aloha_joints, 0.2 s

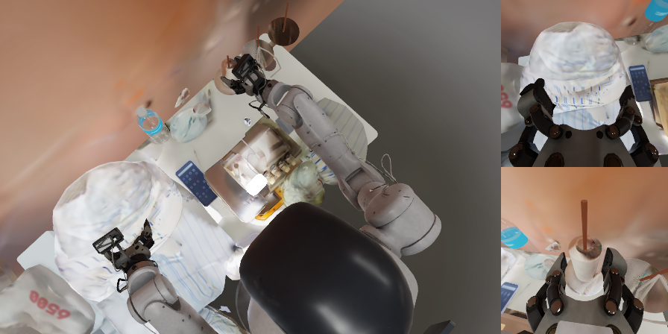R joints -69 -72 94 -91 -70 -13 26, 613 -308 225, 96 17 -21, 17 -98 0, 68. L joints 88 -84 -94 -126 79 -7 -65, 461 255 215, 80 -9 -59, -14 -99 -3, 121. Camera 194 19 1269, 14 -14 -98, -71 -71 0
[1.535, -1.466, -1.639, -2.192, 1.377, -0.128, -1.133, 1.00, -1.212, -1.256, 1.633, -1.582, -1.228, -0.227, 0.447, 0.56]

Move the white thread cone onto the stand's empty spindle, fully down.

[1.535, -1.466, -1.639, -2.192, 1.377, -0.128, -1.133, 1.00, -1.212, -1.257, 1.633, -1.584, -1.227, -0.226, 0.449, 0.21]
